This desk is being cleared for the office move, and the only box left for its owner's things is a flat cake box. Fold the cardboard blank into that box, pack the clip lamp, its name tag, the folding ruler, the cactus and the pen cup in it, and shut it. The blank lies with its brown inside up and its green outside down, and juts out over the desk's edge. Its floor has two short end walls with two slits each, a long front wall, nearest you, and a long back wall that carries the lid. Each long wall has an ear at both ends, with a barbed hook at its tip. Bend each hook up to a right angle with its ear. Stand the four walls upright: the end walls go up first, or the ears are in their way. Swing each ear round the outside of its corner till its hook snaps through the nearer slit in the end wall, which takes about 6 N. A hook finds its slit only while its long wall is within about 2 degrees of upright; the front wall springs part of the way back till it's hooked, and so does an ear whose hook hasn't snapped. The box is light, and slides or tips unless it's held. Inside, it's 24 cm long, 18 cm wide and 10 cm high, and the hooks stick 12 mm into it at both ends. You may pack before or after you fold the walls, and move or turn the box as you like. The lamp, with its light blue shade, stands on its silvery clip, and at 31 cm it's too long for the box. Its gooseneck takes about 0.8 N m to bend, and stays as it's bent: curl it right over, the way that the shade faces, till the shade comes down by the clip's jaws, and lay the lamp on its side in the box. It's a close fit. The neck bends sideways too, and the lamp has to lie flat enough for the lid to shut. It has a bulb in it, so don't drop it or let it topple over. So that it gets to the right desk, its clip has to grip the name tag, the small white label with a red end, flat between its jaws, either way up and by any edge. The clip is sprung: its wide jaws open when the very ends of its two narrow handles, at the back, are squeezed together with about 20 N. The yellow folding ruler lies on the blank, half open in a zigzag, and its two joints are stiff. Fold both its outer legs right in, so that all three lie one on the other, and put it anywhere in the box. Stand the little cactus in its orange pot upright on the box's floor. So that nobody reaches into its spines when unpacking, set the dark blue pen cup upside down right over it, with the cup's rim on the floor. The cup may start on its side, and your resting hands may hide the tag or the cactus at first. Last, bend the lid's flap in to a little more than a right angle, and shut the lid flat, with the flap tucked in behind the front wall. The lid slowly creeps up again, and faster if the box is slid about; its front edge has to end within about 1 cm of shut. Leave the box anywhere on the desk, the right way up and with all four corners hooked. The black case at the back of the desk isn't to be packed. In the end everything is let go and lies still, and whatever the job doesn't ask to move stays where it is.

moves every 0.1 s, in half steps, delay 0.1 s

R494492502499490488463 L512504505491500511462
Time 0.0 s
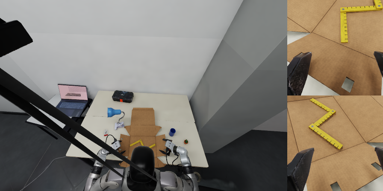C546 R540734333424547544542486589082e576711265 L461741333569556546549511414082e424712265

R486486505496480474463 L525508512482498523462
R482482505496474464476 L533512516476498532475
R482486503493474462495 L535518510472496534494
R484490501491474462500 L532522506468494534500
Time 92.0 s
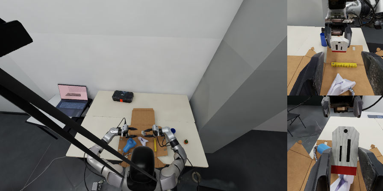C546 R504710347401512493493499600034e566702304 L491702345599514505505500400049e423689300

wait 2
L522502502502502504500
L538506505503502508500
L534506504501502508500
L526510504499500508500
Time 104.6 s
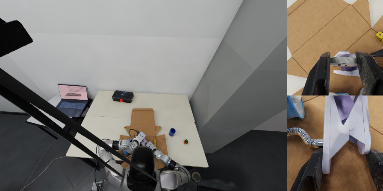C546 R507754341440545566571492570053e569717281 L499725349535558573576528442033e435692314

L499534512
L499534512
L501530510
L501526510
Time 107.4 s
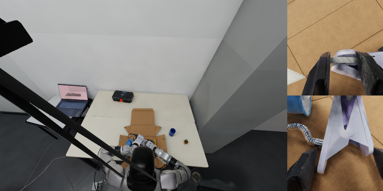C546 R506753342433546559559485579081e570715284 L496737353525550583586527457033e436704310

R504506498 L504504494
R506506500 L504504494
R504504500 L504504494
L504504494
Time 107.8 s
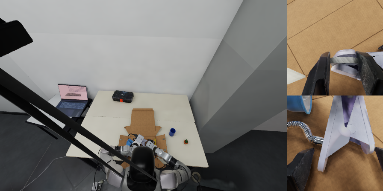C546 R507753342432546558558485580082e570714284 L496737352525550583586527458033e436704310

L504502496
L504502496
L504504496
L502502498
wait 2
R515488487 L502502498498502500514
R532478474 L502502498500502500513
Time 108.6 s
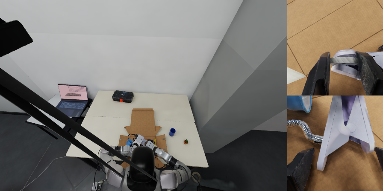C546 R508754342433547557558485580082e572713283 L496737352525550583587527458033e436704310

R540456469 L502502498500500500512
R534438474 L498492506
R541416483 L500470502
R549404489 L502450496
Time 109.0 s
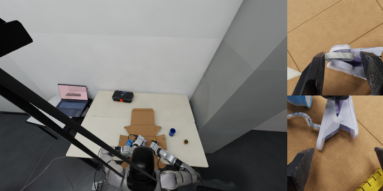C546 R516747338434548558558483580082e578706279 L496739351526553581586526456045e436704310

R558416500496508506500 L501442488
R561438508492516507500 L497446486
R559456512492520507500 L495456486
R565466516492522505500 L483472481496500498516
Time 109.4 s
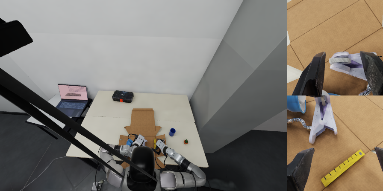C546 R529735337438551560563486576082e583690275 L497729348526552581586526456045e435701310

R571470519490522503500 L470486474492500497516
R578472523490524503500 L462492473490500497510
R582476524490526503500 L457502461487500493500
R582476522492526503500 L449512455485500491500
